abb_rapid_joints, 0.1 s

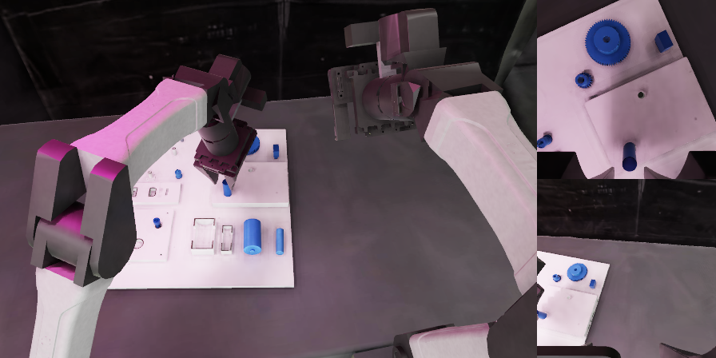R joints 1 72 72 -41 0 -1, 340 -246 220, 75 1 -66, 2 -100 0, 73. L joints -34 131 118 -58 0 0, 398 -23 66, 27 -18 -95, -57 -82 0, 32. Camera -124 0 706, 62 -13 -77, -20 -98 1
T_ROB_R: MoveAbsJ [0.8,72.2,71.7,-40.7,-0.1,-0.6], vmax, fine, tool0;
T_ROB_R: g_MoveTo 72.7;
T_ROB_L: MoveAbsJ [-34.4,130.7,117.6,-58.0,-0.1,0.1], vmax, fine, tool0;
T_ROB_L: g_MoveTo 31.6;

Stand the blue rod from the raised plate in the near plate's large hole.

T_ROB_L: MoveAbsJ [-34.4,131.8,117.0,-55.4,-0.1,0.0], vmax, fine, tool0;
T_ROB_L: g_MoveTo 31.8;
